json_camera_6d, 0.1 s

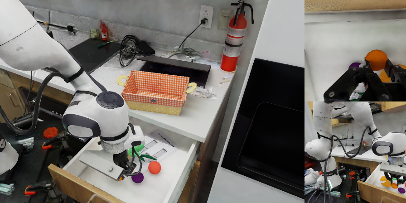R -117 258 806, -2 77 63, -88 -31 36, 31. Camera 836, 0 -78 -62
{"arm": {"position": [-0.117, 0.258, 0.806], "rotation": [-0.478, 0.550, -0.685, -0.878, -0.314, 0.361], "gripper": 0.031}}

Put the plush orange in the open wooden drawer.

{"arm": {"position": [-0.121, 0.289, 0.820], "rotation": [-0.467, 0.553, -0.690, -0.884, -0.290, 0.365], "gripper": 0.000}}
